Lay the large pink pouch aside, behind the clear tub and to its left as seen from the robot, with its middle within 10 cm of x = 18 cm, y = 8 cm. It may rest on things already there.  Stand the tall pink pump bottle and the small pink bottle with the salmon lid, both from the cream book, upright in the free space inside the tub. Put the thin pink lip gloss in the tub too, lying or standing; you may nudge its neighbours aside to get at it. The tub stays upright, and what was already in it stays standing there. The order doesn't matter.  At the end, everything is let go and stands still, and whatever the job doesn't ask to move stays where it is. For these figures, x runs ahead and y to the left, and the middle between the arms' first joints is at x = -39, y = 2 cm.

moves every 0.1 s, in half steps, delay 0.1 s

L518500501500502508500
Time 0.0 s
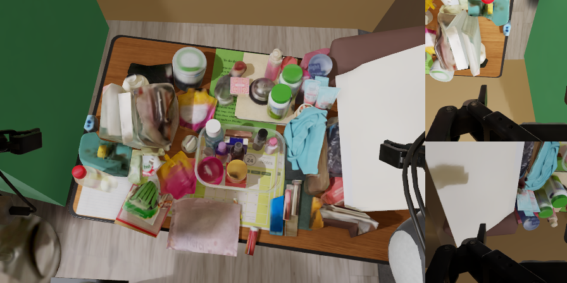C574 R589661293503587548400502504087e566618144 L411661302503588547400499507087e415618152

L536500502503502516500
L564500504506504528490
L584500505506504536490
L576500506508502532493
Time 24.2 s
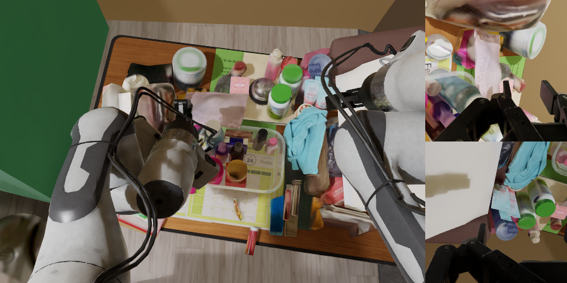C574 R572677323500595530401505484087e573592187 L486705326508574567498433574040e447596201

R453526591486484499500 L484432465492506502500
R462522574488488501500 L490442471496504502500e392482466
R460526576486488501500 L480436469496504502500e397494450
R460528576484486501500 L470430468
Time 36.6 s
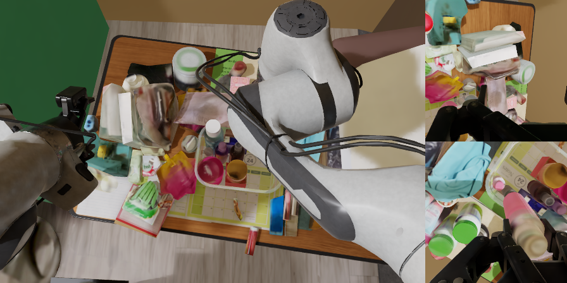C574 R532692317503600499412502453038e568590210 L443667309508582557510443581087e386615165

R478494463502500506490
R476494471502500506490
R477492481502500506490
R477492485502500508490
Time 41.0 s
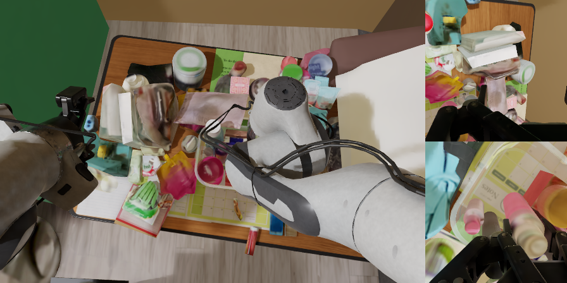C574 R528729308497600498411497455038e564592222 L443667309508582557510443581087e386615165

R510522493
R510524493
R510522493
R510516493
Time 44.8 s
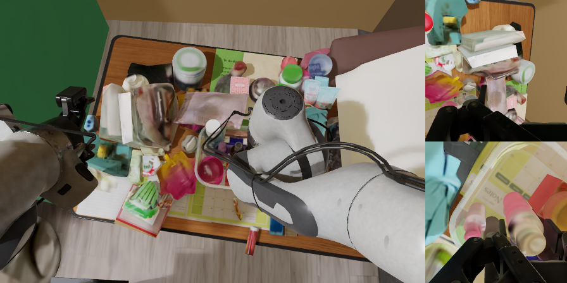C574 R530733308499600500412499453048e564592223 L443667309508582557510443581087e386615165

R500374504
R505368522
R510378535
R521416557496500502500
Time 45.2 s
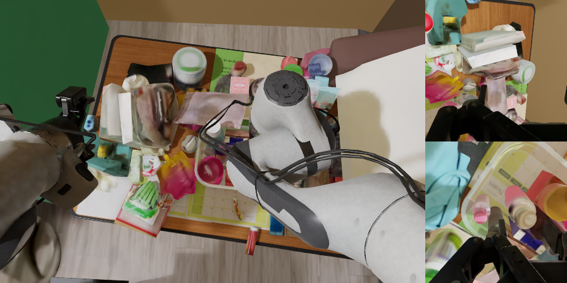C574 R530716310501600501412501452048e566591216 L443667309508582557510443581087e386615165

R530452574494498502500
R533478584494498502500
R533496594494498500500
R532506600492496500500
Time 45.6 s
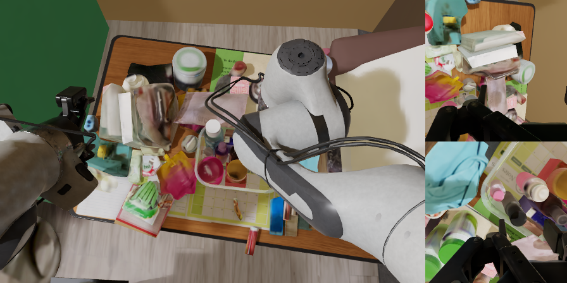C574 R534709318500600501413501451048e567591216 L443667309508582557510443581087e386615165

R532508604492496498500
R527508587494496498500
R527506589494496498500
R529504592494496498500
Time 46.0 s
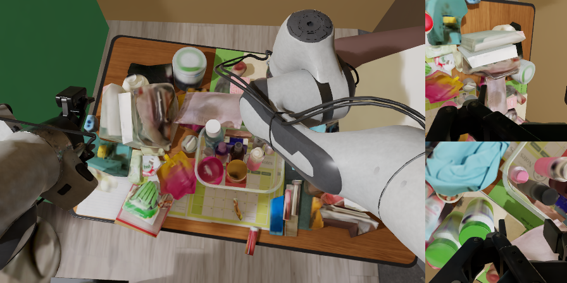C574 R539711331500600499414500449048e566593228 L443667309508582557510443581087e386615165

R534500600496496496500
R529500586496496498500
R529504588496496498500
R531504590494496498500
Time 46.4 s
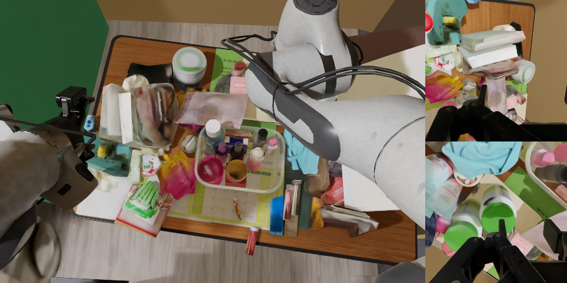C574 R543710343501600499415500447048e566597237 L443667309508582557510443581087e386615165

R534504600494496496500
R529504586496496498500
R529510590496496498506
R531514592496496498506
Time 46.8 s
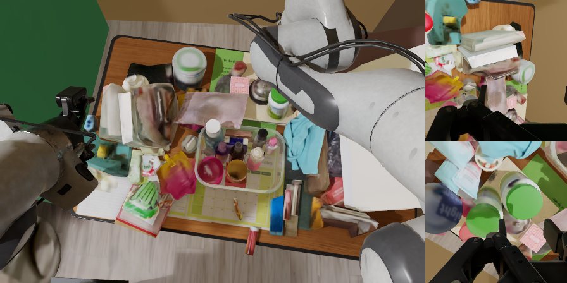C574 R547711353502600498416500446048e566600245 L443667309508582557510443581087e386615165

R533514594496496498505
R526512577
R524518569
R520518561
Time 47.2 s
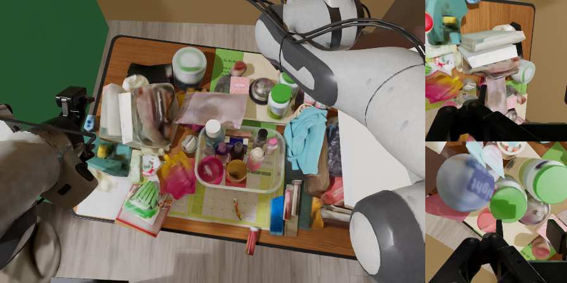C574 R551712363502600497417500444054e566606253 L443667309508582557510443581087e386615165

R517518557
R517516551
R515514545
R512510533
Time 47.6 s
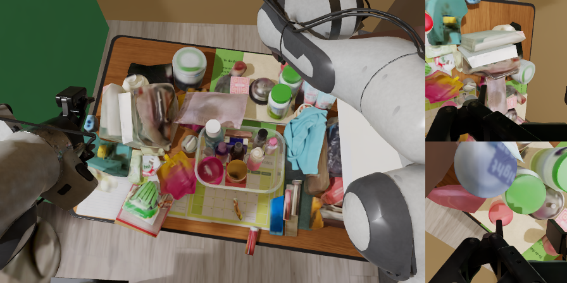C574 R553715370502600497417500444054e566610259 L443667309508582557510443581087e386615165

R512508529
R512508527
R512508527
R514510527
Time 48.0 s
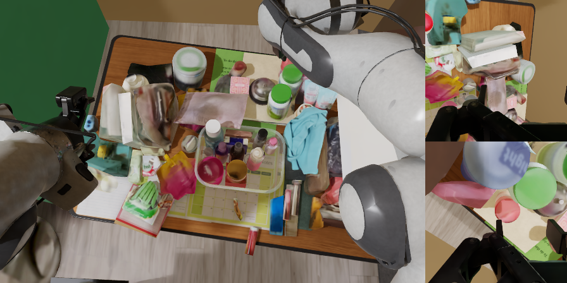C574 R553716372502600497417500444054e566612261 L443667309508582557510443581087e386615165

R513512525
R511508521
R509506516
R507502512
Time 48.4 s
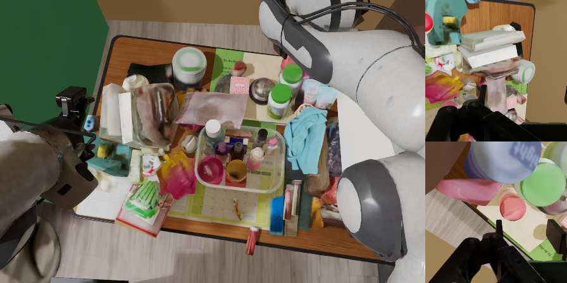C574 R554717374502600497417500444054e566614263 L443667309508582557510443581087e386615165

R507500510
R507500510
R507500510
R506502508
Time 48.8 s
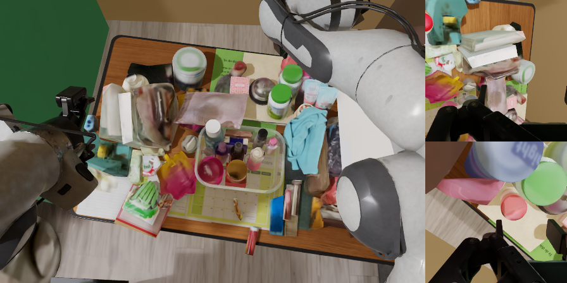C574 R555717375503600496417500444054e566615264 L443667309508582557510443581087e386615165

R504502506
R502502504
hold
hold
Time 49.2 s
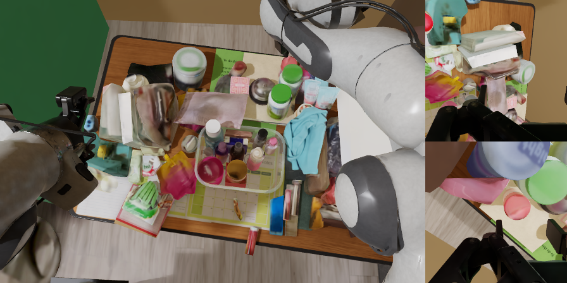C574 R555718376503600496417500444054e567616264 L443667309508582557510443581087e386615165

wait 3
R498514498500502500500
R498530498500504500500
R498546498
R498556500
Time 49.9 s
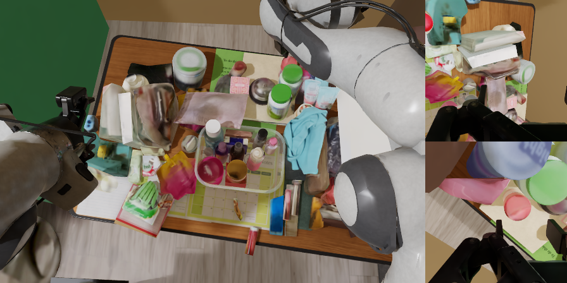C574 R555719376503600495417500444054e566617265 L443667309508582557510443581087e386615165

R498560502
R498558504
R498542502504504500500
R498536502504504500500
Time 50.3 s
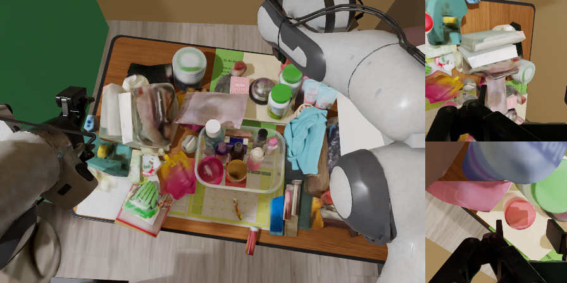C574 R555727376503600494417499444054e566619268 L443667309508582557510443581087e386615165

R498532500504504500500
R498530502506504500500
R500526502506504500500
R500526500506504500500
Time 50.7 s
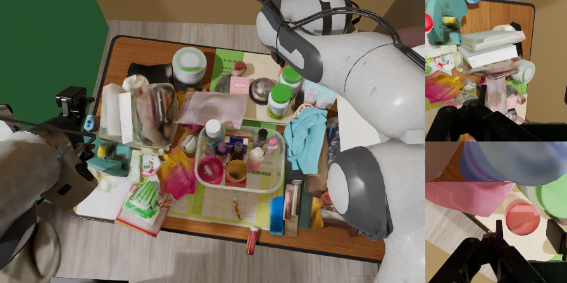C574 R555731376503600493417498444054e566621269 L443667309508582557510443581087e386615165

R500524500504504500500
R500524498504504498500
R500524500504504500500
R498520500506504500500
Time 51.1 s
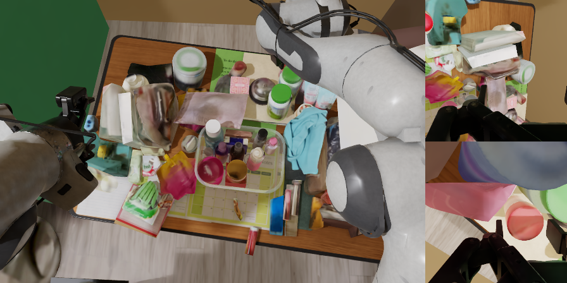C574 R555734376503600493417498444054e566622270 L443667309508582557510443581087e386615165

R498514500506506500500
R498510500506506500500
R498506500504506500500
R498506498504506500500
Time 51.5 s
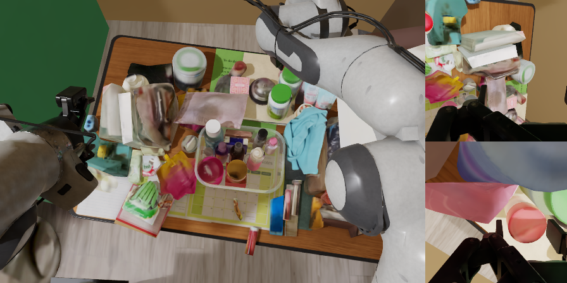C574 R555736376503600494417499444054e566623270 L443667309508582557510443581087e386615165

R498506498504506500500
R498504498
R500502496
R500498496
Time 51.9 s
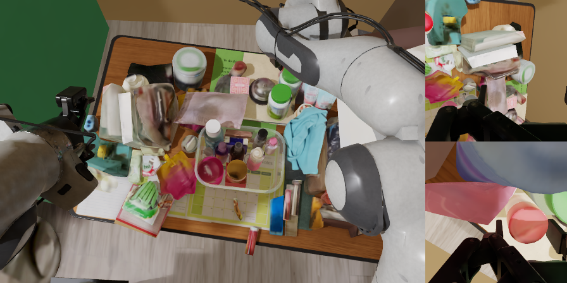C574 R555737376502600495416499445054e566623270 L443667309508582557510443581087e386615165

R500496496
R500494496
R500494496
R500494496
